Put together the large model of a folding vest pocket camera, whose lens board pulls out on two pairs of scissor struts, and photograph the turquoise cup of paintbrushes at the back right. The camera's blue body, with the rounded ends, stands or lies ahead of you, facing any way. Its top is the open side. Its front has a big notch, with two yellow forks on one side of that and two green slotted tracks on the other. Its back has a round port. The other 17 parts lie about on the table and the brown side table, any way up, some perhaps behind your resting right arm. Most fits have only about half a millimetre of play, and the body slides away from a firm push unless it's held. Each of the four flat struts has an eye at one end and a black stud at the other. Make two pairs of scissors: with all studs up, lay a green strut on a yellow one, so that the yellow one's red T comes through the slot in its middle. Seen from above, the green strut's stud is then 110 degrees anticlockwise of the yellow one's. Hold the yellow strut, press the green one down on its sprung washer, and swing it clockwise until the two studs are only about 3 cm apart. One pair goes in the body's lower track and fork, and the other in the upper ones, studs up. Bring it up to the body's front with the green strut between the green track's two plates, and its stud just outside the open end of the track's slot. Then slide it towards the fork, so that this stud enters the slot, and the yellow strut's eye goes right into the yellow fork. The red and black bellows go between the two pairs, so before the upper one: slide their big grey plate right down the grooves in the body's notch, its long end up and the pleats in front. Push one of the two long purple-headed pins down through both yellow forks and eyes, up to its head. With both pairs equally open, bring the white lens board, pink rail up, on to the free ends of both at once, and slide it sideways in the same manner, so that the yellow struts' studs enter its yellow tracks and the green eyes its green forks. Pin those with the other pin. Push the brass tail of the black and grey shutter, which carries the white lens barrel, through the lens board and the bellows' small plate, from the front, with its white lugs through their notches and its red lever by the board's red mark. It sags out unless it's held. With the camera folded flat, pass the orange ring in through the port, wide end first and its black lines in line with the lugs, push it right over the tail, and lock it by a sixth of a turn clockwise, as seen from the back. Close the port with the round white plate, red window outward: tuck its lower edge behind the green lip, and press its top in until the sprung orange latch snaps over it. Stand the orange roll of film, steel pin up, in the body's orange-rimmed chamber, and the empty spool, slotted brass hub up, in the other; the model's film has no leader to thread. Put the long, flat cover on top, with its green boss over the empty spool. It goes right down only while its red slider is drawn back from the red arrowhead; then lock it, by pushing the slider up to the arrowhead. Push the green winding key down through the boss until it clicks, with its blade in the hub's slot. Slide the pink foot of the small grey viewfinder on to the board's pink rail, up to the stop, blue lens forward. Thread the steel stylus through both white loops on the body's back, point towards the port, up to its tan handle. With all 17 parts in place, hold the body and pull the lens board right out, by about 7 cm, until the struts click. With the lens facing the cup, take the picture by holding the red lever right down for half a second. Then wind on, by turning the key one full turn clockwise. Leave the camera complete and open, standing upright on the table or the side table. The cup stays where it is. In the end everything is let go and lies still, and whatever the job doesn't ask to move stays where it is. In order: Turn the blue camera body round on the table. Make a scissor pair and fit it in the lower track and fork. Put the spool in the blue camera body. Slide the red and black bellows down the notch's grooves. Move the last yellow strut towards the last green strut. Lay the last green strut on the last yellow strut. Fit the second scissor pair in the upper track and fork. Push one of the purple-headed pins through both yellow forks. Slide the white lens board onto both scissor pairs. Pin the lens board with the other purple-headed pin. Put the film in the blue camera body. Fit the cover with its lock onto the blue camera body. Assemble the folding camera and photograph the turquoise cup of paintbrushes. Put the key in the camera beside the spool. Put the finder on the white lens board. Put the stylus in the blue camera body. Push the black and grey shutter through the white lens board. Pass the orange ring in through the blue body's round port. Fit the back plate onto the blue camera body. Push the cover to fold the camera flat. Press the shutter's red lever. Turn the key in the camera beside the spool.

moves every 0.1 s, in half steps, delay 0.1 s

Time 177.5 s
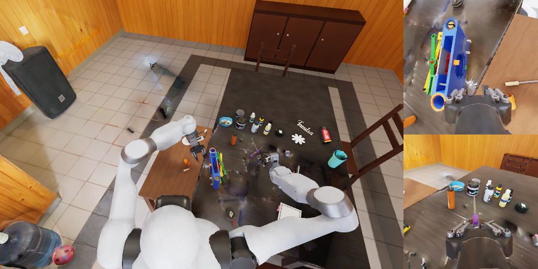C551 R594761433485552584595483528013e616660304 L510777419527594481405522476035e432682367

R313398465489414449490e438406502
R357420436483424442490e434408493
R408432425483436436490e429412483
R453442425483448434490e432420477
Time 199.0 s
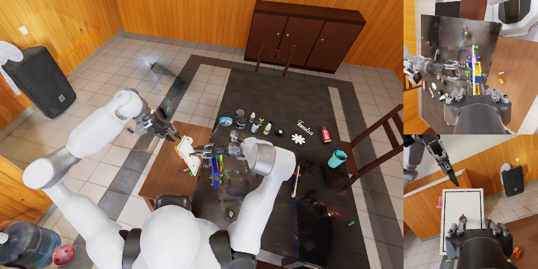C551 R495715397406530513523533592048e560626327 L480691395552585511415552501035e376657331

hold
hold
hold
L509514502500502500480
L518524504500502500480
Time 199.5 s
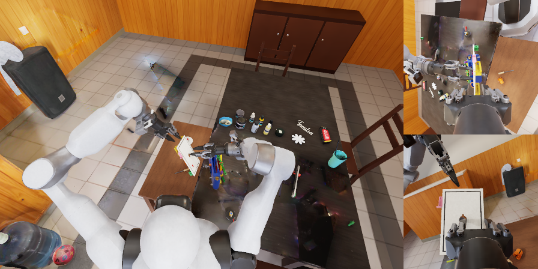C551 R494715396405530513523533592048e560626327 L480692395552585511415552501032e377657331

L517524502500502500486
L513520501
L511518501
L508518500
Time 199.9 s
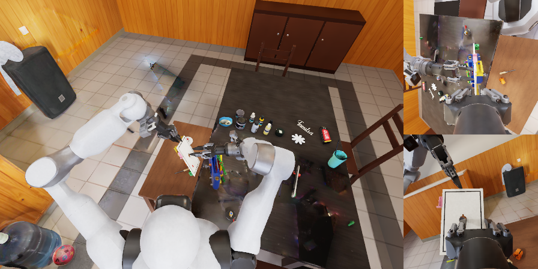C551 R494715396405530513523533592048e559626327 L483696396552585511415552502016e377658332

L507518502
L507516502
L508516500
L508516500
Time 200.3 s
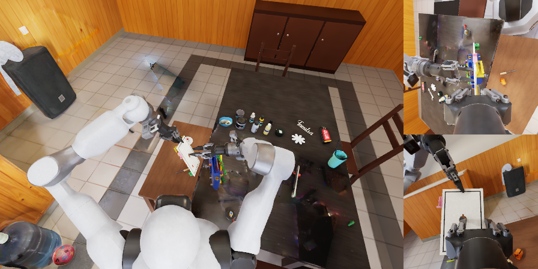C551 R494715396405530513523533592048e559626327 L485698396552585511415552502016e378659333

L506512500
L502506501
hold
hold
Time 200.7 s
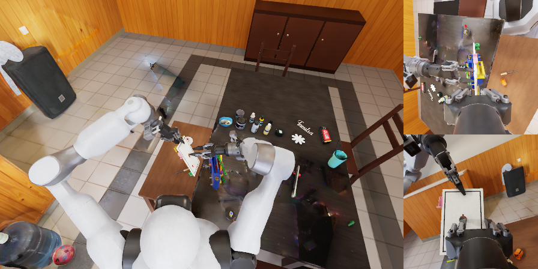C551 R494715396405530513523533592048e559626327 L486700396552585511414552502016e378659334

hold
L501504502499500498483
L501504502499500498483
L498504501500500500491
hold
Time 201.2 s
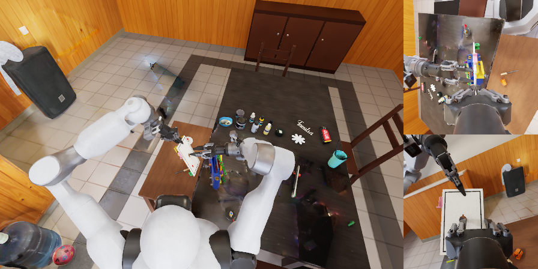C551 R494715397405530513523533592048e559626327 L486701397552585511415552502004e378660334

hold
hold
R500500500500500500514
R500500500500500500514
R500500500500500500513e527504493
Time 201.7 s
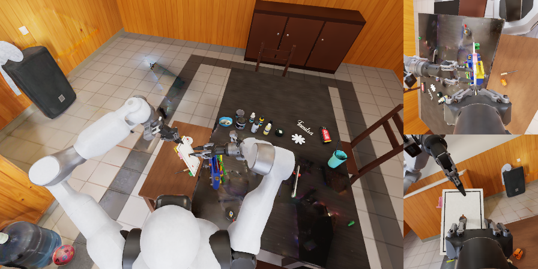C551 R494715396405530513523533592052e560626327 L486701396552585511415552502004e378660334

R500500500500500500505e527504493
R509492502
R515496500
R521496501e555508481
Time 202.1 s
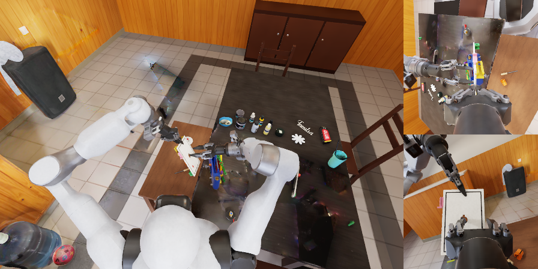C551 R495714396405529512522533592061e563627326 L486701396552585511415552502004e378660334

R519496501e569512478
R516490504
R511494501
R513496501e540510485
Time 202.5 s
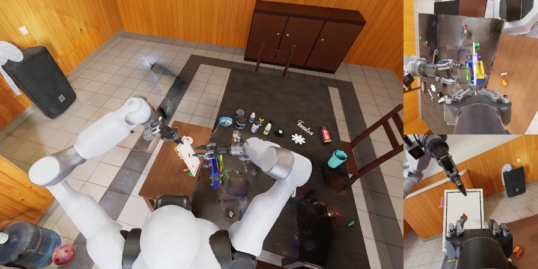C551 R498714396405529512522533592061e571628324 L486701396552585511415552502004e378660334

R515498500e547512483
R511494503
R509496504
R511498503
